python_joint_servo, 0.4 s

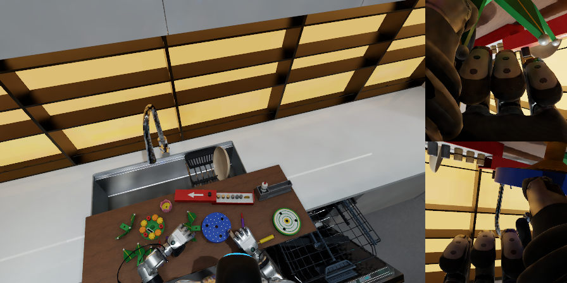R joints 8 -44 51 -47 -84 24 -13, 214 -12 99, 55 59 -60, -42 -42 -80, 35, tips 11 -82 146, 9 -129 144, 12 -90 92, 28 -90 92, 44 -95 87. L joints 6 24 42 -13 28 -78 -45, 215 170 62, 37 -26 -89, 56 -70 44, 4, tips -4 104 130, -7 119 129, 0 97 84, 14 99 85, 28 102 82. Camera -56 61 1038, 63 1 -78, 1 -100 -1
right.servo_j([0.138, -0.767, 0.888, -0.815, -1.464, 0.419, -0.224])
right.gripper.move(0.035)
right.move_thumb(0.011, -0.082, 0.146)
right.move_index(0.009, -0.129, 0.144)
right.move_middle(0.012, -0.090, 0.092)
right.move_ring(0.028, -0.090, 0.092)
right.move_little(0.044, -0.095, 0.087)
left.servo_j([0.113, 0.425, 0.736, -0.221, 0.488, -1.363, -0.790])
left.gripper.move(0.004)
left.move_thumb(-0.004, 0.104, 0.130)
left.move_index(-0.007, 0.119, 0.129)
left.move_middle(0.000, 0.097, 0.084)
left.move_ring(0.014, 0.099, 0.085)
left.move_little(0.028, 0.102, 0.082)

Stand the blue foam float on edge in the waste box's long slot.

right.servo_j([0.189, -0.742, 0.892, -0.749, -1.491, 0.384, -0.317])
right.gripper.move(0.040)
right.move_thumb(0.011, -0.083, 0.146)
left.gripper.move(0.000)
